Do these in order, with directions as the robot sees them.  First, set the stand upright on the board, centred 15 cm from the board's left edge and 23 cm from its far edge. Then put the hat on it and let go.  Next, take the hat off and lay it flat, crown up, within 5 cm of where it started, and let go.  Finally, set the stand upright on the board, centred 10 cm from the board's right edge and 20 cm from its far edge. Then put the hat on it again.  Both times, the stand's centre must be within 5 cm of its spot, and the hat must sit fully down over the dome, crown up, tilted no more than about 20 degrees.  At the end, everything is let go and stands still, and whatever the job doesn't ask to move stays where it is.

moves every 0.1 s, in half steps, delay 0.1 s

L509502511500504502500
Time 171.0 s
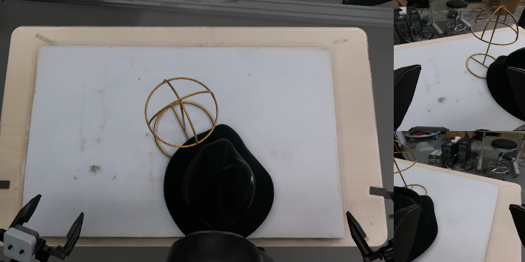C575 R577695266464527589593504536082e564695193 L438698266537528588592498462082e454705203

L516504525500510504500
L534508549501520508494
L548512568501528510494e466494525
L566518590499536512490e456492546
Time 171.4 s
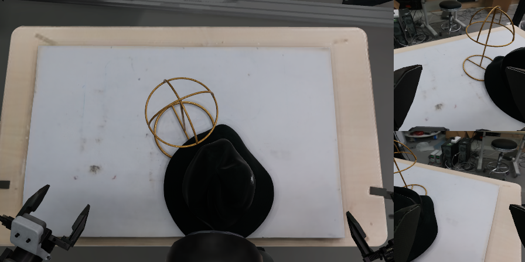C575 R577695266464527589593504536082e564695193 L442698272543528586589500455078e451706207

L584520605501544512493
L594520612501550514500
L592528606498550518500
L582528589497544516500
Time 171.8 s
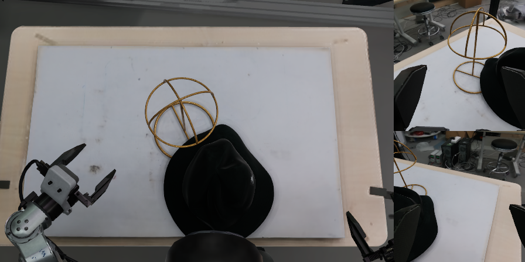C575 R577695266464527589593504536082e564695193 L456700291563531572573508432071e444704219

L571528576497538514500
L551522552497526512500
L535514535499518510500
L518508517501510506500
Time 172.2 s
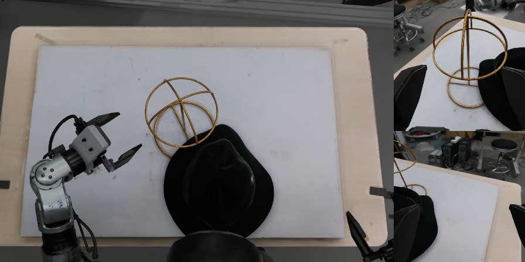C575 R577695266464527589593504536082e564695193 L467704304574537557557512419071e442702234

L507498509502504504500
L500494504
L498490504
L498490504
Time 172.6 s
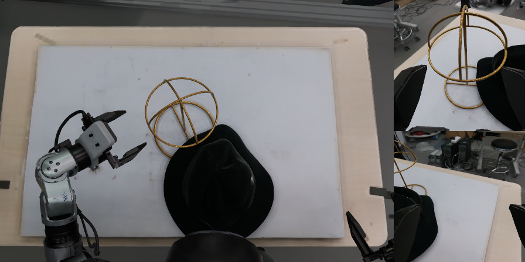C575 R577695266464527589593504536082e564695193 L469706305575538554554512417071e443702236

L500490504
L500490504
L500494502
L500496500
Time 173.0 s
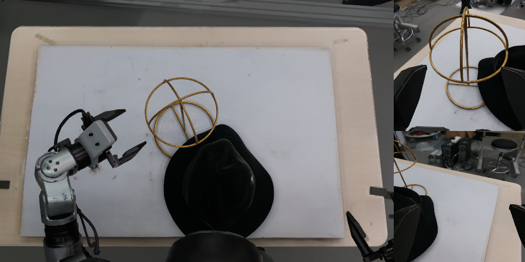C575 R577695266464527589593504536082e564695193 L469705305575538554554513417071e442702236

hold
hold
hold
hold
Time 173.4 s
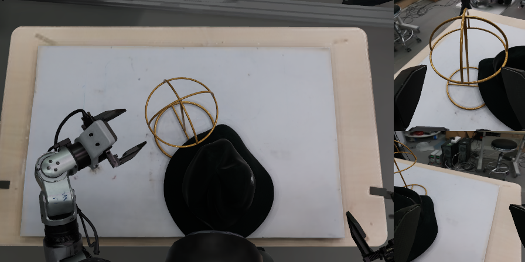C575 R577695266464527589593504536082e564695193 L469704305575538554554514417071e443702237

L507504507500500498495
L517508513498500498495
L537518527498500498487
L551530536496500498489
L558534541496500500484
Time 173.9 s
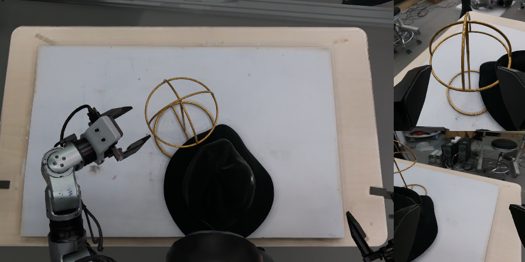C575 R577695266464527589593504536082e564695193 L473705308575537555554514417059e444702239

L558536539496500500489
L547530530496500500491
L534524521496500500495
L519514510498502502460
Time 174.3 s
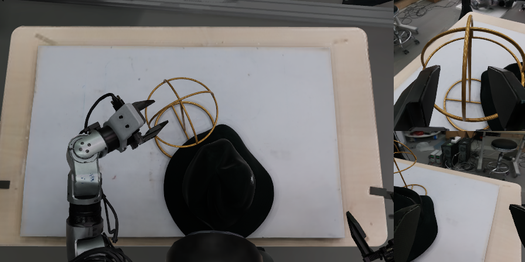C575 R577695266464527589593504536082e564695193 L482710315575538555555512417044e449703244

L510508503500502500460
L508504499500502500472
L506500499500502500492
L506502499500502500495
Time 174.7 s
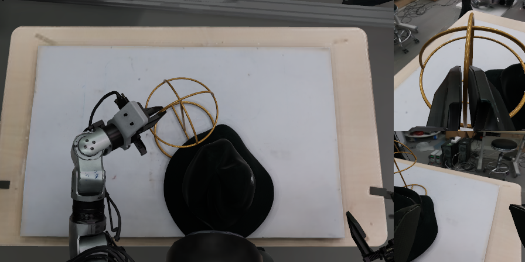C575 R577695266464527589593504536082e564695193 L483711316575538554554512417006e450703245

L508502499500502500495
L506502499500502500495
L493500507500494500495
L477500512498486498495
L448498527498472498495
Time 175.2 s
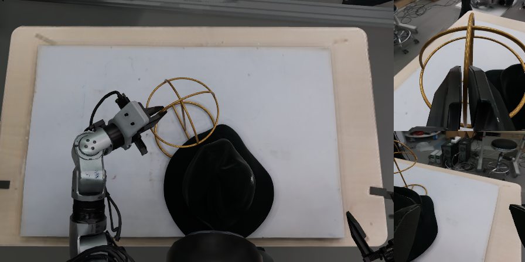C575 R577695266464527589593504536082e564695193 L483711316575538555554512417006e450703245

L423496539500458500495
L421484539500456502495
L429474534500460502495
L450464525500468500495
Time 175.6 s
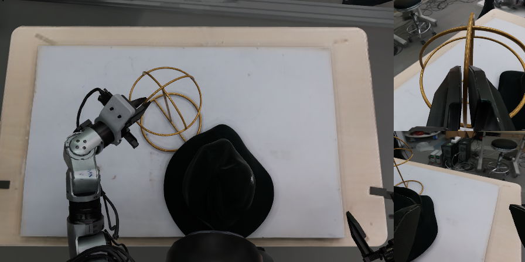C575 R577695266464527589593504536082e564695193 L472710321560540569572510432006e450703246

L464454519504476500495
L481458512506486501495
L491466507508494501495
L494478505508498501495
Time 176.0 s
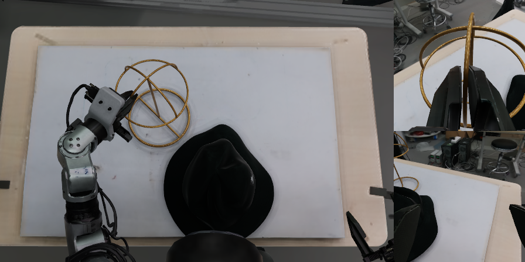C575 R577695266464527589593504536082e564695193 L468707323553541574579509439006e450702247

L496480504508500501495
L497480506508500501495
L496480504506500501495
L496482504506500499495
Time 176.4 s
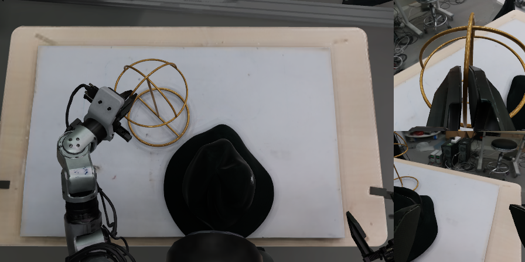C575 R577695266464527589593504536082e564695193 L467706323552541575579510440006e450702247

L498488504
L500494502
hold
hold
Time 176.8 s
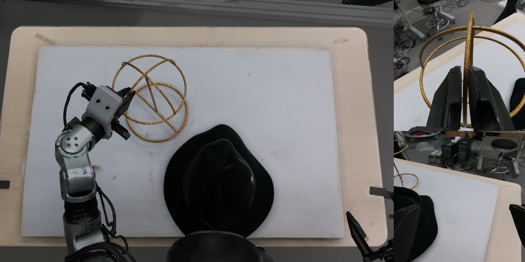C575 R577695266464527589593504536082e564695193 L467704324552539576579512440006e450702247

hold
L488502497500494500495
L475502494500488500495
L447504489500476500495
L426506484500468500495
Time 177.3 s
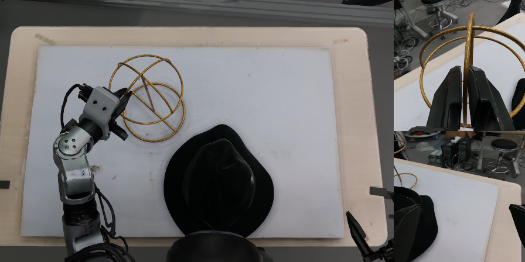C575 R577695266464527589593504536082e564695193 L464704323549539578582512443006e449702246

L398508477500454500495
L379506473500446500495
L372504465500444502495
L374500461500444502495
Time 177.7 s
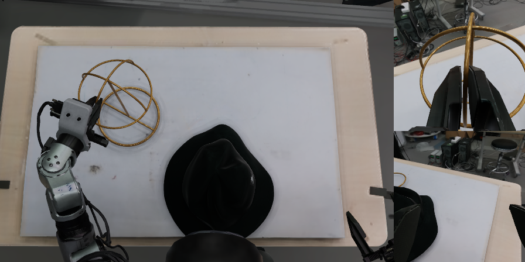C575 R577695266464527589593504536082e564695193 L447706319527539588594511467006e448704241

L398504465500454502495
L419508469500460502495
L448520479498476502495
L467528485498486502495
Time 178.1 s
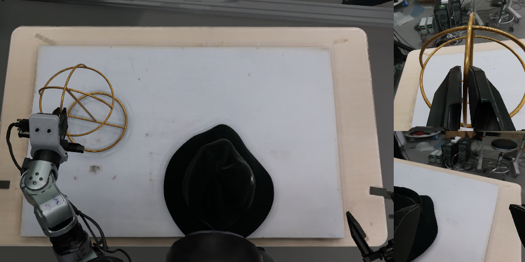C575 R577695266464527589593504536082e564695193 L431706314502538592599510493006e449706237

L481532492498496504495
L489532493
L493522495
L496512496
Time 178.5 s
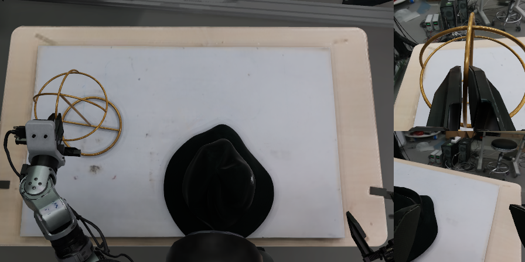C575 R577695266464527589593504536082e564695193 L428710313499538592599511496006e450707235

L495510494
L495510494
L497510494
L497510494
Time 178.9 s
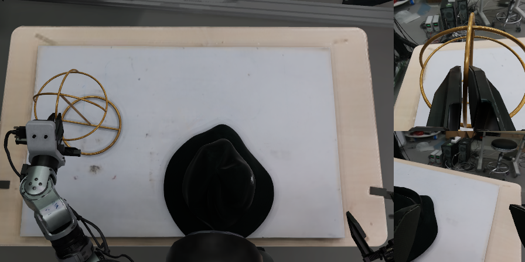C575 R577695266464527589593504536082e564695193 L428711313499538593599511496006e450707235

L497510494
L498508496
L498508496
L500508498
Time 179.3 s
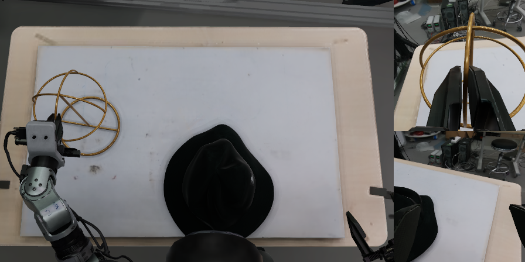C575 R577695266464527589593504536082e564695193 L427711313499538593599512496006e450707234

L500508498
L500506498
L500506498
L500506498
L500506498
L500506498
L500504498
L500504498
L500504498
L500504498
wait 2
L500502500498500500519
L500502500498500500519
L502496502502500500513
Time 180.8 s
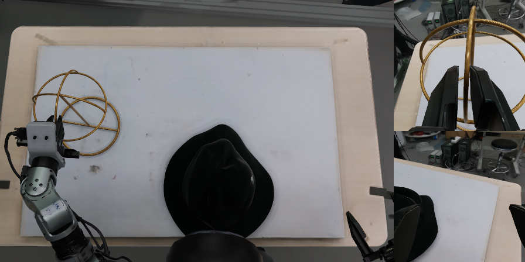C575 R577695266464527589593504536082e564695193 L427713312498541591599512497016e450707234

L503484508506502501500
L503486508506502501500
L503488506
L502492504
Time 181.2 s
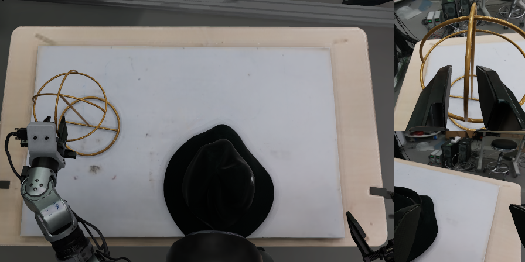C575 R577695266464527589593504536082e564695193 L427712312498540592599513497022e450707234

L501490488502500498509
L502486474502500498509
L510482449500500498523
L518480434500500498519
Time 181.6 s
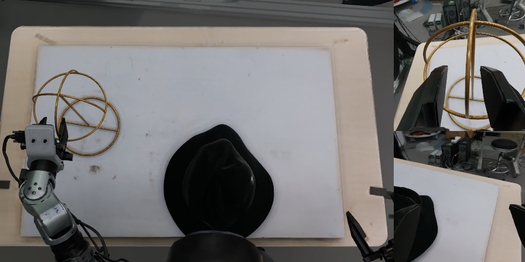C575 R577695266464527589593504536082e564695193 L427710309497539592599513497035e450708232

L539484438502514496516
L554492449502528496508
L586506454501544492514
L613516456501554492511
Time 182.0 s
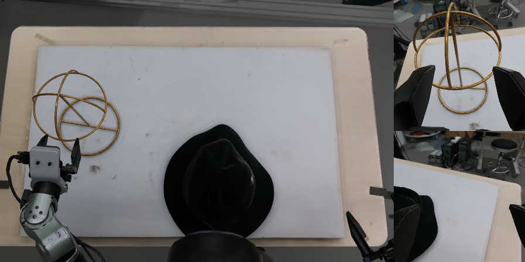C575 R577695266464527589593504536082e564695193 L434709299508539592599511487057e451709223

L631520456501560490517
L641520455501564490512
L642520453501566490511
L640520451501566490506
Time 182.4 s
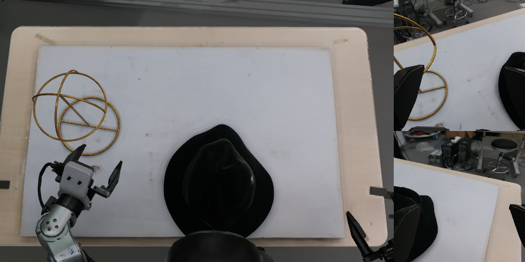C575 R577695266464527589593504536082e564695193 L455712292541538583588506454077e453709215

L636518450501566488500
L634518448499564488500
L616518452497556488500
L600518455495548490500
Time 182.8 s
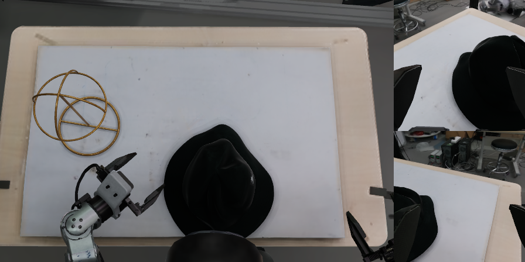C575 R577695266464527589593504536082e564695193 L479714284571534561564503424081e454709212

L569516466495534494500
L548512476498524496500
L525510486498512498500
L511508493498506498500
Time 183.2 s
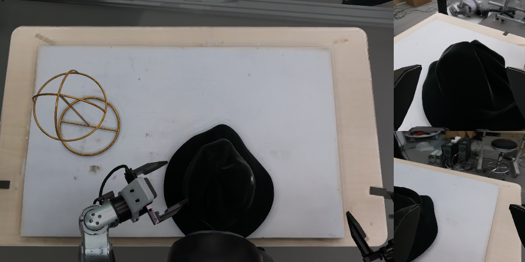C575 R577695266464527589593504536082e564695193 L490716279583531546548501412081e455709212

L504506496
L502504496
L502504496
L502504496
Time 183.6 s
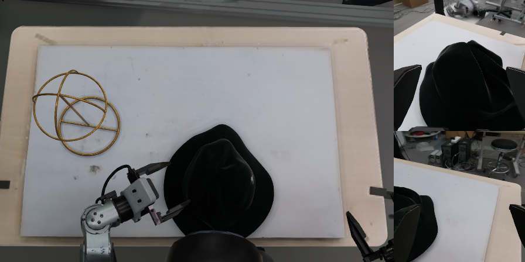C575 R577695266464527589593504536082e564695193 L491716279584531544546501411081e455709213

L502504496
L500504498
hold
hold
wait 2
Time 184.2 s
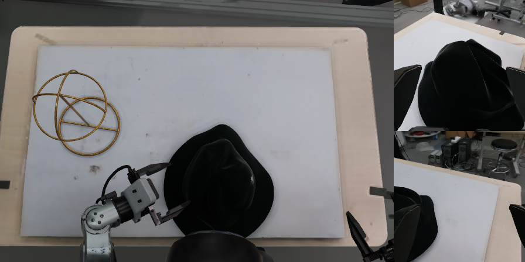C575 R577695266464527589593504536082e564695193 L491717279584531544546500411081e455709213

L514506505500498500495
L527514512500498500495
L556526525500500500482
L575536535500500502484
L588542536500502502478
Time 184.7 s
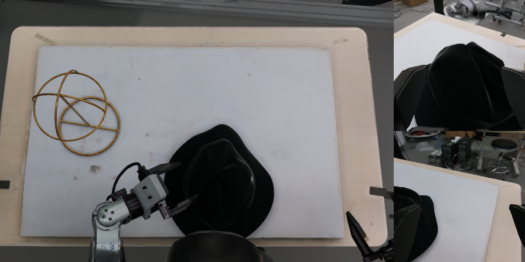C575 R577695266464527589593504536082e564695193 L497719282584531545547499412066e458711215

L589544534500502502485
L571534528500502502487
L552526519500502502493
L527514510500502502460
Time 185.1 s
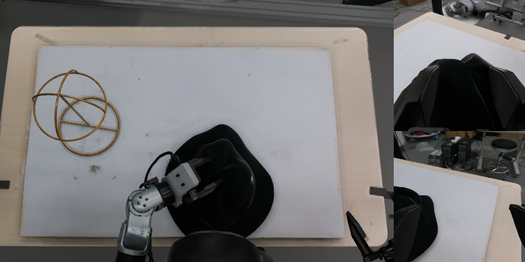C575 R577695266464527589593504536082e564695193 L511726288584531544547499412044e465713221

L514502505502502502460
L506496501502502500472
L506494501504502500485
L506494501504500500486
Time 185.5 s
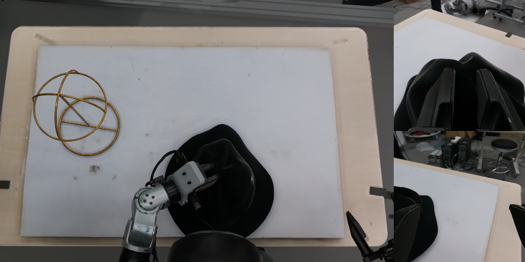C575 R577695266464527589593504536082e564695193 L513728288584533544546498411014e466713222

L506494503502500500487
L504494502502500500487
L502494502
L502494500
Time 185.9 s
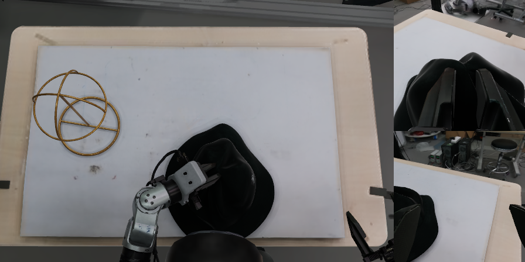C575 R577695266464527589593504536082e564695193 L513728288584533544547499411014e466713222

hold
hold
hold
hold
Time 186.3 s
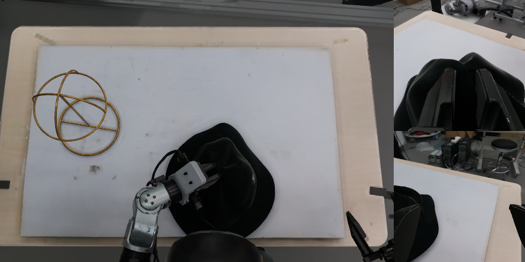C575 R577695266464527589593504536082e564695193 L513727288584532544546500411014e466713222

L500486502
L500472502
L495444516
L490424527500498500490
L479408554500494500490
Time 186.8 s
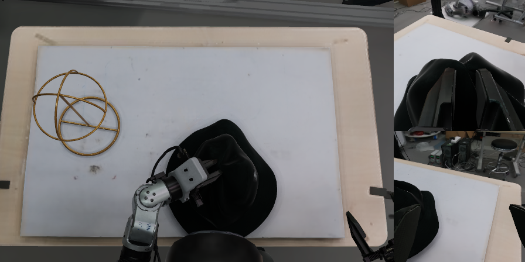C575 R577695266464527589593504536082e564695193 L514720290584531544546500411014e466713226

L468404573496490500490
L461400586494488501490
L457402586492488499490
L449406585492486499490
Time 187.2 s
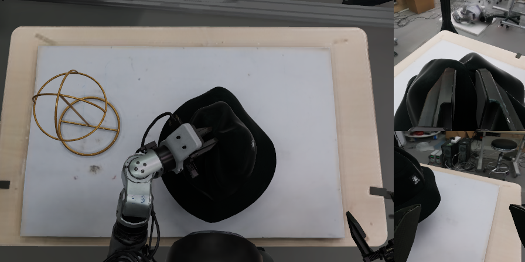C575 R577695266464527589593504536082e564695193 L510701304582531548550503413014e466708244

L441408582492486497490
L431406578492480497490
L424404575492476497490
L414404568493472495490
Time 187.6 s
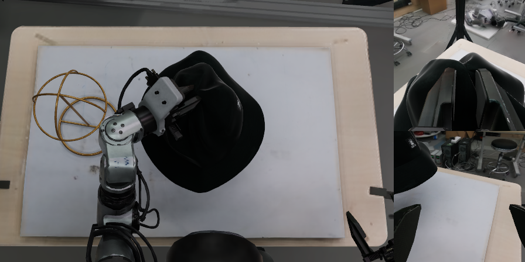C575 R577695266464527589593504536082e564695193 L500683318577532555557503418014e462695261

L407406562493472495490
L392414554495470494490
L384418546496470496490
L368436532498464496490
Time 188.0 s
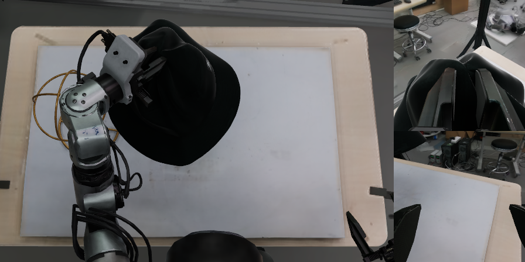C575 R577695266464527589593504536082e564695193 L484666329567533567570501429014e457679268

L359446521500458496490
L354468503500454496490
L349474491502452496490
L350486481502452496490
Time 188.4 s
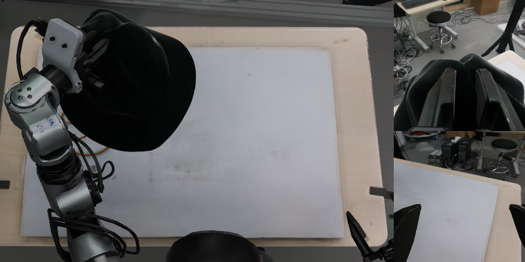C575 R577695266464527589593504536082e564695193 L460659331548534581586501448014e449671266

L349494477502454496490
L368494480502460496490
L386492482504464498490
L416492485504474498490
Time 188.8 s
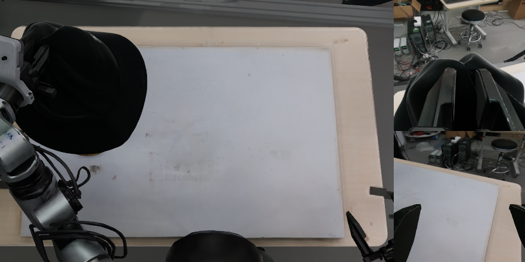C575 R577695266464527589593504536082e564695193 L436659328526534590596500472014e442670262

L437494488504480498490
L461492491504490498490
L477492494502494498490
L486490495
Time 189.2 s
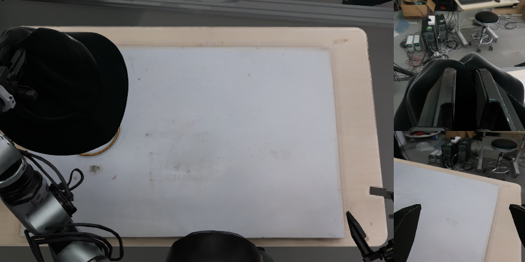C575 R577695266464527589593504536082e564695193 L428659327519533592598500480014e440670260

L488490497
L488490495
L488490495
L492492497
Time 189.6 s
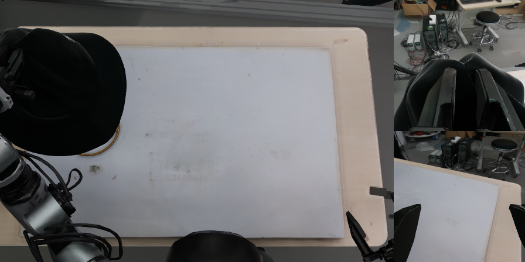C575 R577695266464527589593504536082e564695193 L427659326518534592598500481014e440670260

L496494498
L498496500
hold
hold
